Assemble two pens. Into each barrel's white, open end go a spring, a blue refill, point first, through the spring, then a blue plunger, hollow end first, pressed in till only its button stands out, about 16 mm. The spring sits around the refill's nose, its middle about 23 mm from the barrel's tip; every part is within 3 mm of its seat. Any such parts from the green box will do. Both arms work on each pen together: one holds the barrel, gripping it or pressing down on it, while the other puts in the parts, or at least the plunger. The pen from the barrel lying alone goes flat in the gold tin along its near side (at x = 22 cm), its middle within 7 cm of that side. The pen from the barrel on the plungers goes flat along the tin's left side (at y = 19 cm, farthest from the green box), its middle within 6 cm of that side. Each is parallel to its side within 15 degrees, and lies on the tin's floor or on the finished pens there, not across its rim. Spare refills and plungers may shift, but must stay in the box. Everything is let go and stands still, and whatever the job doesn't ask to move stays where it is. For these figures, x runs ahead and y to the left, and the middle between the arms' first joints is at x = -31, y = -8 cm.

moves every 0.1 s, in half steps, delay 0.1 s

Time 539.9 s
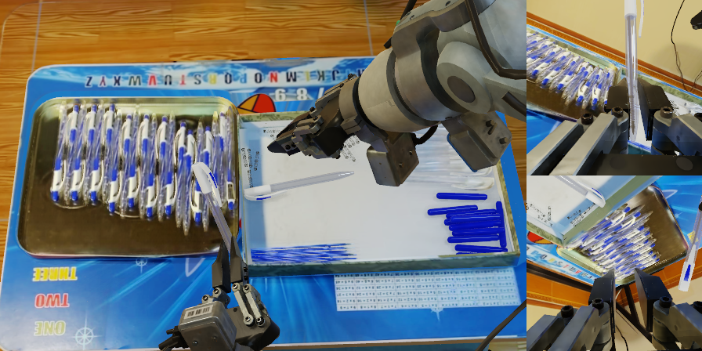C559 R505692373445581519451487414018e598592295 L491706354495506600592461507009e413699239

R547522512499488482500
R547522512497488482500
R558530509497482474500e455476518
R545522512499488480500e461476516
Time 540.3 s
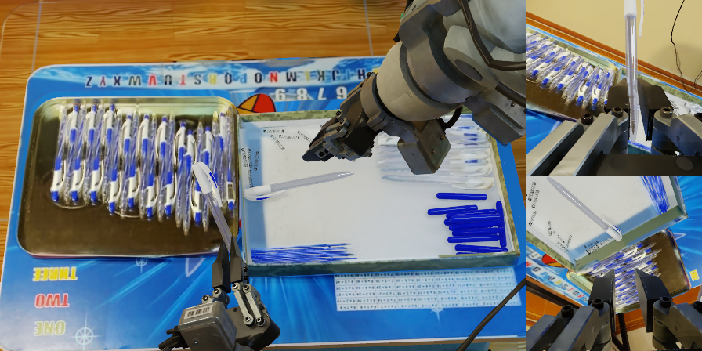C559 R516698374456589511460492409018e593589297 L491706354495506600592461507009e413699239

R549522514499488480500
R558530509497482474500
R545522510499488480500
R545524510499488482500
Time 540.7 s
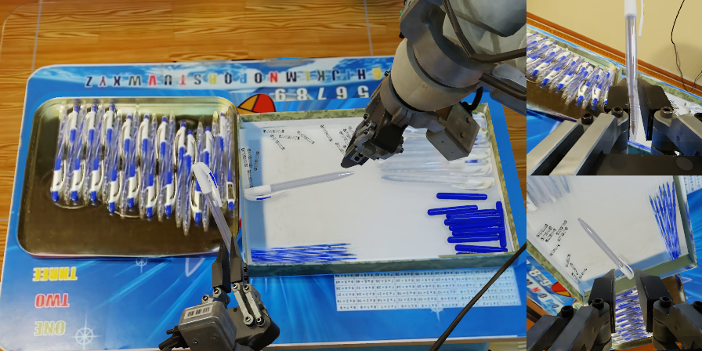C559 R525702376469595507468497405018e585586301 L491706354495506600592461507009e413699239

R558532507497482474500
R544524508497488480500
R545524510497488482500
R558532509497482476500
